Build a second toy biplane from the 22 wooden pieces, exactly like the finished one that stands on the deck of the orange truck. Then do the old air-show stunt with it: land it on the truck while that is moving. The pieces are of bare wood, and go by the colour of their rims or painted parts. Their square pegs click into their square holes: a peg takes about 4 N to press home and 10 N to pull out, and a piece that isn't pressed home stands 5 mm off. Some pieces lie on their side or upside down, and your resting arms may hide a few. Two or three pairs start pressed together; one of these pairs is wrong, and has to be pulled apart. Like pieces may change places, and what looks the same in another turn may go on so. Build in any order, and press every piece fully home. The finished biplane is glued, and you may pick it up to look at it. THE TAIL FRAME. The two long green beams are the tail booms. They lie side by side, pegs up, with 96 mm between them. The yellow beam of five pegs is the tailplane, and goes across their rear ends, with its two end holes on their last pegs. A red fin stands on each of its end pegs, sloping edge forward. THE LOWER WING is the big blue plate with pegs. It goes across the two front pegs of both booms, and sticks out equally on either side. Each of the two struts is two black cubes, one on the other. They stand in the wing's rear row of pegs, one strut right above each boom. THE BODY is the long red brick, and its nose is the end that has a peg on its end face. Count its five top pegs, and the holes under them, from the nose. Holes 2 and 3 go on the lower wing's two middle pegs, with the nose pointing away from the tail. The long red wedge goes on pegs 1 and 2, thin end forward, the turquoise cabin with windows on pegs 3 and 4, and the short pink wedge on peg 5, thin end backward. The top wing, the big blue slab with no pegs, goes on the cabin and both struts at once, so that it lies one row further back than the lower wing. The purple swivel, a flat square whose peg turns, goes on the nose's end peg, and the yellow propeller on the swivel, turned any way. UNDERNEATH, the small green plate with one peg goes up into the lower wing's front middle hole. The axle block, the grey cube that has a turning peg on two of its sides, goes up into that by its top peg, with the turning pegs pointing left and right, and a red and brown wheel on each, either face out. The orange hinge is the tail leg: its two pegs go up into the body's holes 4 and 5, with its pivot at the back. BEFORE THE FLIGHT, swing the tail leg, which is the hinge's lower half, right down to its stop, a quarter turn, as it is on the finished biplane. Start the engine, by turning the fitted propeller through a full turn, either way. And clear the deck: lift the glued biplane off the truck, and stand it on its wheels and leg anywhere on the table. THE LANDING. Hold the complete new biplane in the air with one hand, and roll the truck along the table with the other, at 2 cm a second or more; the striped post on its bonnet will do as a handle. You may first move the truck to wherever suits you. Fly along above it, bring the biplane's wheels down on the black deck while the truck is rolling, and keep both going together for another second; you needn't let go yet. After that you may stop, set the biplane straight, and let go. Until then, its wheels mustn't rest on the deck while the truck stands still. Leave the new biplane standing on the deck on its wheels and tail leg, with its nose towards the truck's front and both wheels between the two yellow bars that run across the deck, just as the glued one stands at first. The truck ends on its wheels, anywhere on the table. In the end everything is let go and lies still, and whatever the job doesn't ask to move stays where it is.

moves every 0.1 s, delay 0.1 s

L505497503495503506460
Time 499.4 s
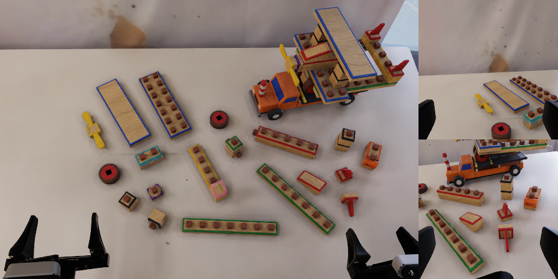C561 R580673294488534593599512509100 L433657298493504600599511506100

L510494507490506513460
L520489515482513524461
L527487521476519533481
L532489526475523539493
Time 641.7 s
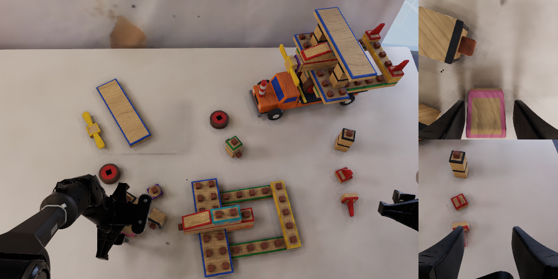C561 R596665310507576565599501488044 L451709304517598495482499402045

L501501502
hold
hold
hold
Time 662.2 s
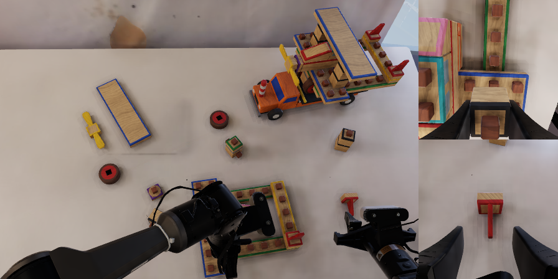C561 R584699310494568573600501507045 L506689292504600499516498401031

R501498502 L499516499
R500498502 L500506501
R500499501
R500499501
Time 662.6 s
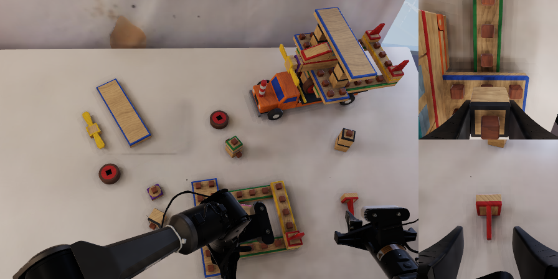C561 R584698310494567574600501507045 L506695291501600497514497401031

hold
R500506511 L500502501502502502490
R500513521501499499500 L500503501503502502490
R499515528 L500504501503501502490
R499516528 L500504502
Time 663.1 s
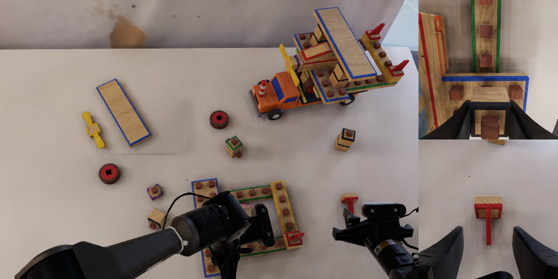C561 R584701314493568573600502507045 L506696290500600498512498401031

R499512524 L500504501
R499511519 L500503501
R499508512 L500502501
R500505508
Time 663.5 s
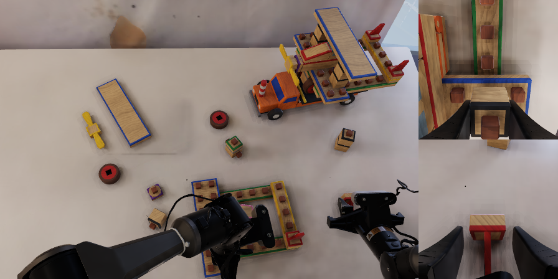C561 R584706321494567574600501508045 L506696291500600499512499401031

R500502504
R500501502
L500502500
L500502500
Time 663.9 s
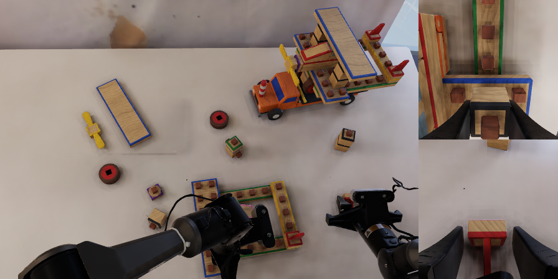C561 R584707323494567574600501508045 L506697291499600499512499401031

L500503500
L500503500
L500503501
L501503501
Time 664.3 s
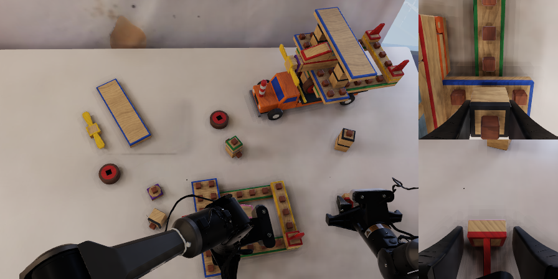C561 R584707323494567574600501508045 L506697291500600500512500401031

L500504500
L500504500
L497509498499500502490
L494514496498500503490
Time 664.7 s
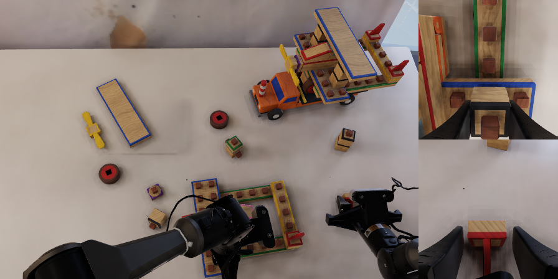C561 R584707323494567574600501508045 L506698291499600500512500401031

L489520493497500506490
L484526490495500508490
L485523490495500508490
L485521491496501507490
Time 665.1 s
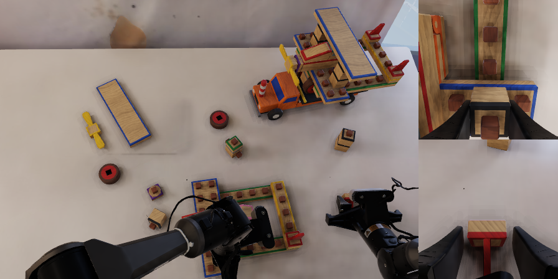C561 R584707323494567574600501508045 L506700291499600500513500401031

L492513495497501504490
L497505498499501502490
L500502500500501500490
L501499501500501499490
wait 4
R500500500500500500460 L500500500500500500515
R500500500500500500460 L500498500500500500515
R500492500500500500469 L501486500500500500512
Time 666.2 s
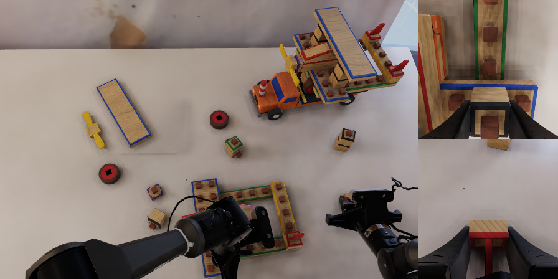C561 R584707323494567574600501508031 L506700291499600500513500401038

R499483500500500501470 L500474500
R498467499499499500470 L500452505501497498500
R497456498498499500470 L498436510502494496500
R487467491494486488490 L478450522503481494500
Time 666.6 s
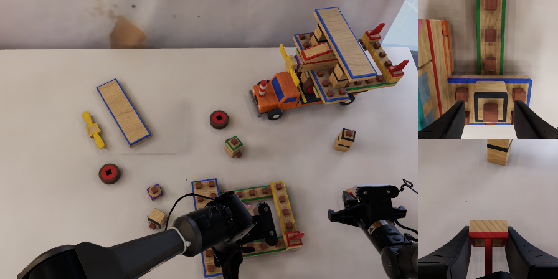C561 R583699324494565576600500508031 L507692292500600501513501401045

R478483484490474477490 L456472532503468494500
R476500478488465467490 L439492533502459494500
R479508476488462463490 L434501530501456494500
R484512474489460462490 L433504523502454493500
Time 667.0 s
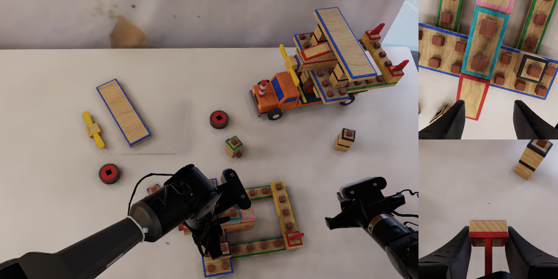C561 R576693320489574567591480537031 L492683302505600506543503410045

R487513473489460462490 L433504519503453492500
R491513472489459463490 L444513513504460492500
R495513472488459463490 L456522510504467493500
R501512472487460463490 L477524507503479495500
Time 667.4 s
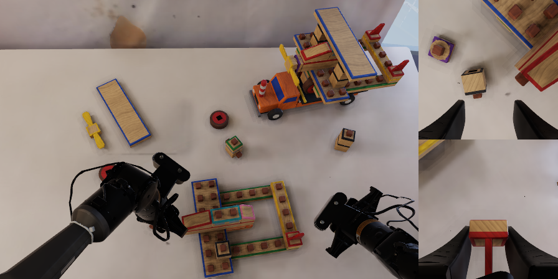C561 R570698311493585553549457576031 L470687307507599512580502439045

R507510474488462463490 L492520506502488497500
R516507479489463461490 L500510505501494498500
R521504484491463459490 L501505503500496498500
R526499492493464457490 L500501501499496499500
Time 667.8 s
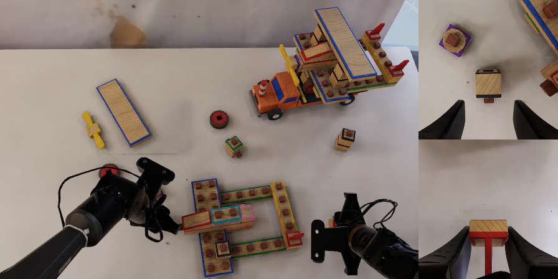C561 R571701303507591542493459591031 L466693308508599515586501449045

R528494497494465455490 L500500500499497499500
R528489504496466454490 L500500500499497499500
R528485509497467453490 L500500500499497499500
R522503509498476463490
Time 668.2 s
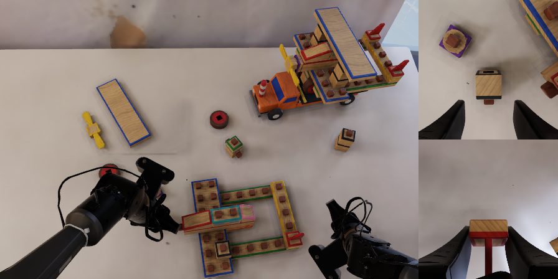C561 R578700302530584544441480578031 L466693308508599515586501450045

R517521507499483473490
R511527503500492486490
R508524500501497493490
R504513500
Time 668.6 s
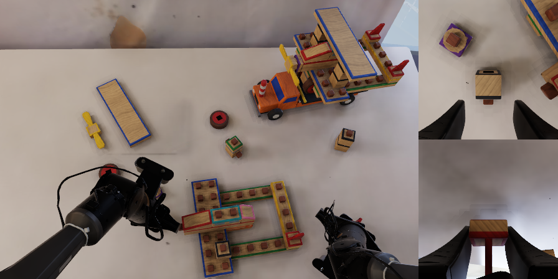C561 R582706304543576549424502565031 L467694308508599515587500451045

R504505500
R505500500
R506499499
R506499499
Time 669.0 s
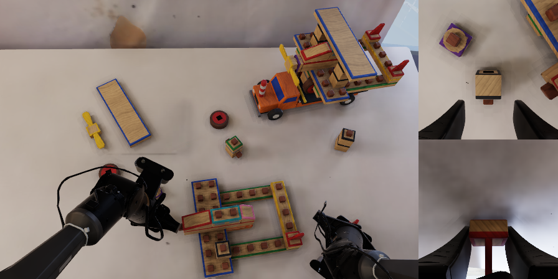C561 R582708304543575550424501564031 L467694308508599515587500451045

R506499499
R505499499
R505498499
R504498500
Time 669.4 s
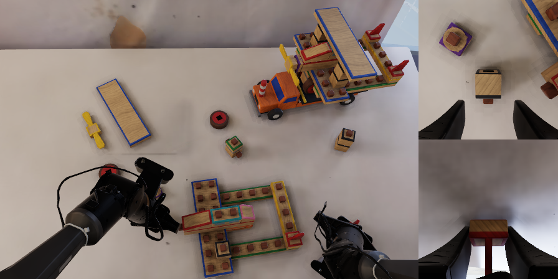C561 R582709304544575550423502564031 L466694308508599514587500451045

R503499500
hold
hold
hold
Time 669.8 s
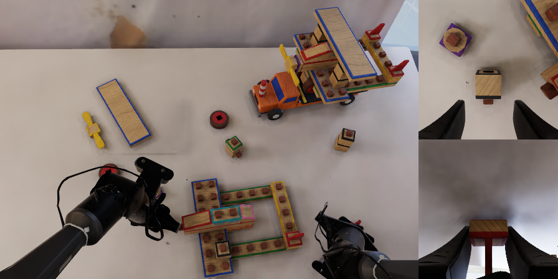C561 R583708303545574550424502565031 L467693308508599515587500451045

hold
L501511502
L502523504
L503530506
L503532505
L502527504
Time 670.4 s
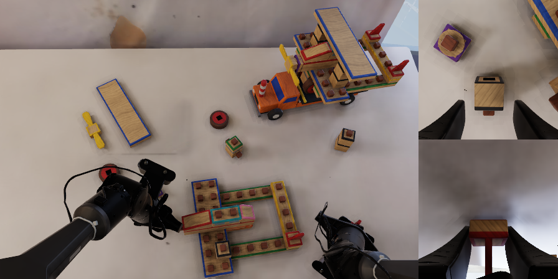C561 R583708303545574550424502565031 L467700310508599514588500452045

L502522503
L502515501
L501511500
L501507499
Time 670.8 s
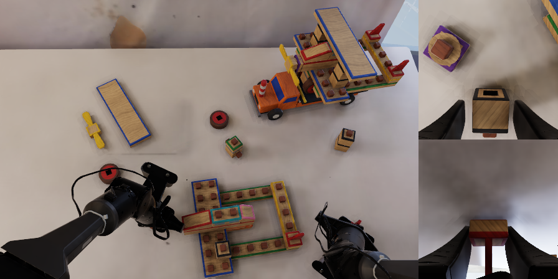C561 R583708303545574550424502565031 L468706311508599514588499453045

L500504498
L500503498
L500503497
L500503497
L500503497
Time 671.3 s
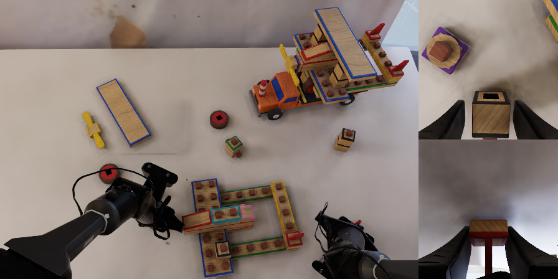C561 R583708303545574550424502565031 L468707311508599514588499453045

L500502498
hold
hold
hold
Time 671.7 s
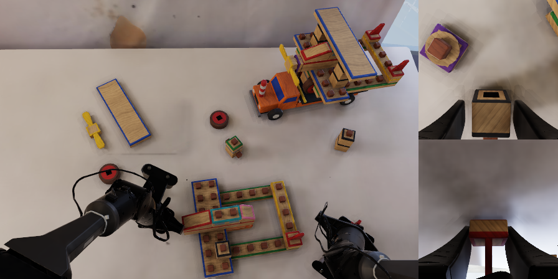C561 R583708303545574550424502565031 L467708311508599514588500452045

R500500500500500500516 L500500500500500500460
R500500500500500500516 L500500500500500500460
R500500500500500500513 L500500500501500500469
L500500500500500500470
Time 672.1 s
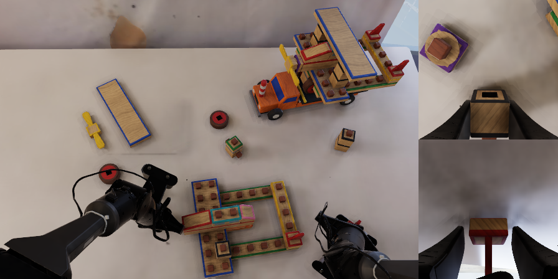C561 R583708303545574550424502565044 L467708311508599514588500452031

L500500500500500500470
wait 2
R494488494 L502487504
R489477489 L503474508500499500490
R492460485499508503500 L512469533500495500490
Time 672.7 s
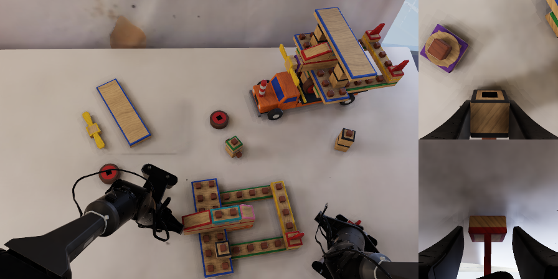C561 R582706303545574551423502564045 L468707311508599515588500452031

R497449483497517507500 L520469557500491500490
R505463484495532513500 L524478574501488500490
R511482484494542518500 L522486578500487500490
R510495487495549523500 L518494577499485501490
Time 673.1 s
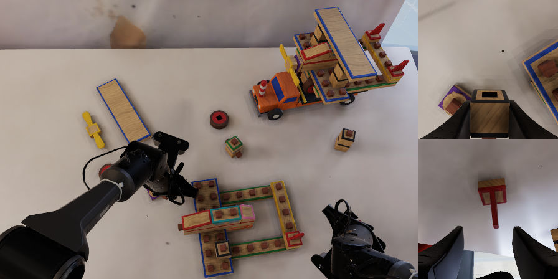C561 R582694298549578539440498580045 L476699330509598516591499460031

R505497491497551525500 L515498577499484501490
R499495497498551527500 L510508567500485501490
R495493502500551527500 L506516557500487501490
R492490509501550529500 L500520535499491502490
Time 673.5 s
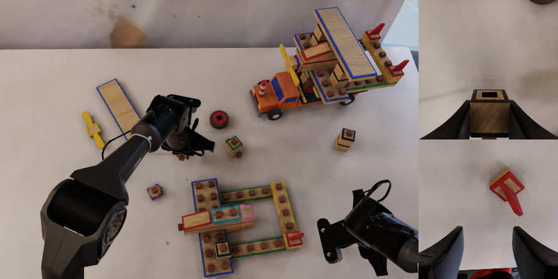C561 R584692296540591508496493600045 L483701354506598517597498474031

R490487515503550529500 L497520517499495502490
R490494520504544527500 L495510506500497501490
R492501523505539524500 L495501505
R494511518505524516500 L496498505
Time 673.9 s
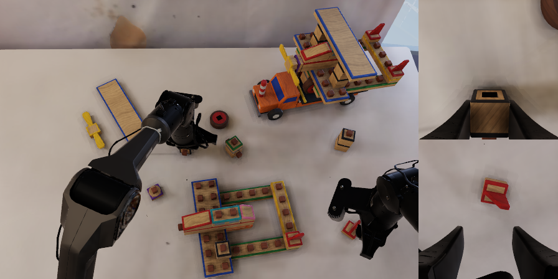C561 R583690299513599493550499587045 L483708359504599515598499479031

R495516515505513509500 L495498504
R496512512505505504500 L495498503
R498506508504503502500 L495498503
R499501507503502502500 L496498503
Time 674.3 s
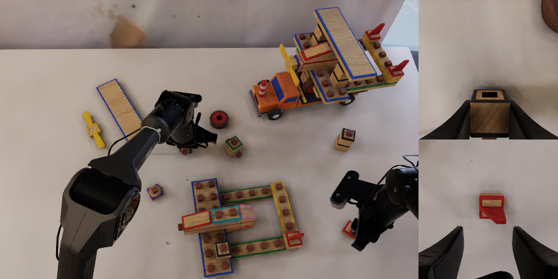C561 R582694302503600493562503579045 L483708360504599516598499480031

R499499507503502502500 L498498502
R498499506503501502500 L499498501
R498499507503501502500
R499499506503501501500
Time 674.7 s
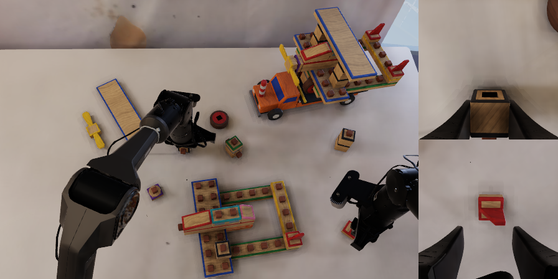C561 R582694302502600494563503578045 L482708360504599516598500481031

R499499504
R500499502
hold
hold
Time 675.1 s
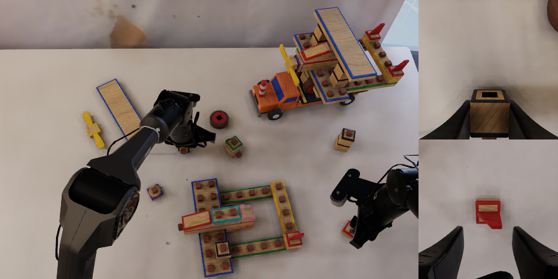C561 R581694303502600496563502577045 L482708360504599516598500481031

hold
R499511501
R499522501
R499530500
R499532499
R498527500
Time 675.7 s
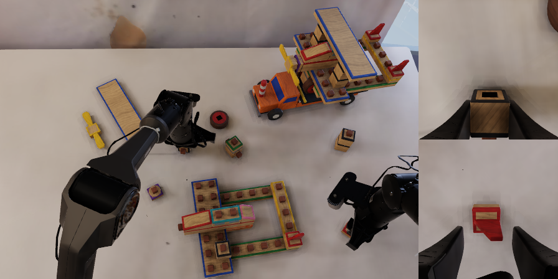C561 R582700304502600497564502577045 L482708360504599516598500481031

R498522500
R498515499
R498511499
R499506498
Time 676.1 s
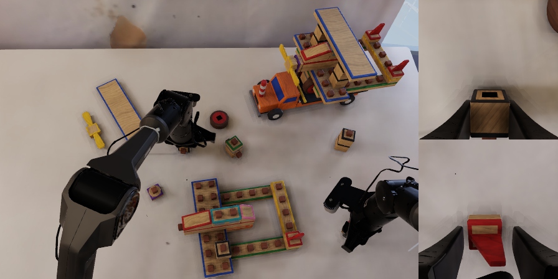C561 R582707304502600497564501577045 L482708360504599516598500481031

R499504498
R498503497
R498502497
R498502497
R499502497
R499502497
R499502498
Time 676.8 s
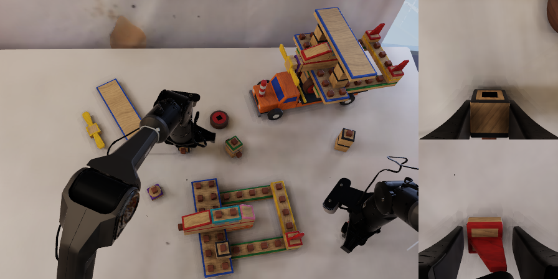C561 R582708304502600497564501577045 L482708360504599516598500481031

hold
hold
hold
hold
R500500500500500500460 L500500500500500500516
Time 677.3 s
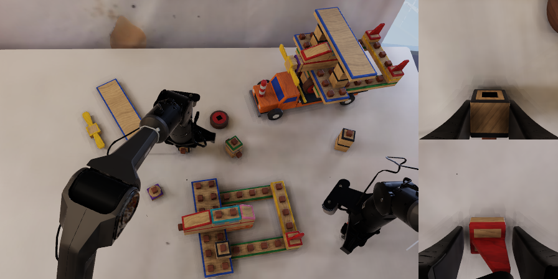C561 R581708303502600496564502577045 L482708360504599516598500481031

R500500500500500500460 L500501500500500500516
R500500500500500500469 L500500500500500500513
R500500500500500500470
R500500500500500500470
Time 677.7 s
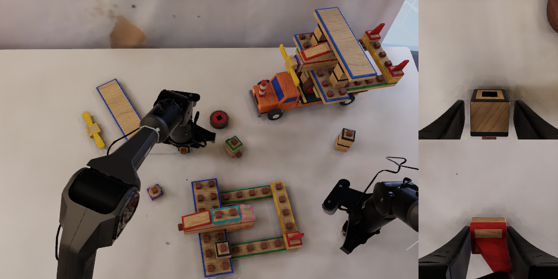C561 R581708303502600496564502577031 L482707360504599516598500481046

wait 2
R498487503500501500490 L501488498
R496475505500503500490 L502476495
R480467522500513501490 L525473489503508490500
R466465537500522502490 L547477483506515480500
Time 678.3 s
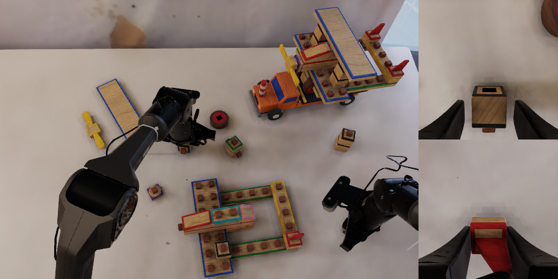C561 R580705305501600497565502576031 L482703360505598517598499480046

R452470544500529502490 L565484480514518472500
R444475542499532502490 L573489479520517467500
R438480535498533502490 L548492485528506475500
R435481530498533502490 L519492491532494484500
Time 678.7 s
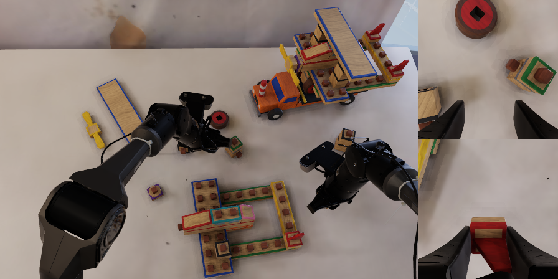C561 R564696320499600498584502554031 L500697354536589528589476462046

R438486522498530501490 L477496492532483498500
R442491515498528501490 L447500491530477508500
R461501508498519501490 L436502490524478513500
R479509503499512500490 L437503490520480515500
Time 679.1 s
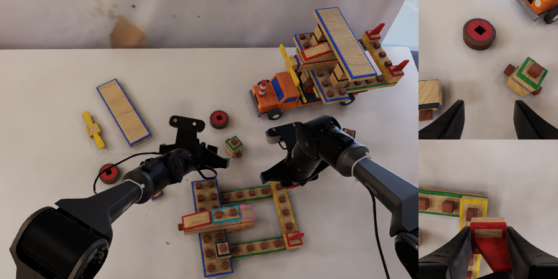C561 R543693328497600497597504525031 L494696351532572561594485468046

R493508501499506500490 L457506497513487511500
R498502503 L476510505508492507500
R500498503 L490509505504496503500
R500497503 L495508502
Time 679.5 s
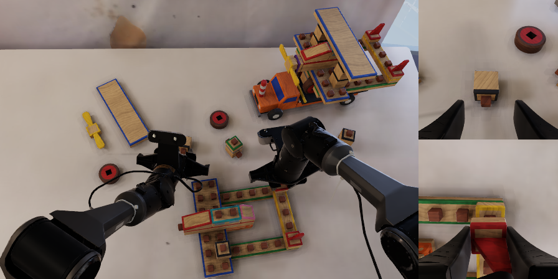C561 R540696327497600494598504518031 L481696350515565575598500481046

R500497503 L497507499
R500497503 L498506498
R500497503 L498507498
R500497503 L498507498
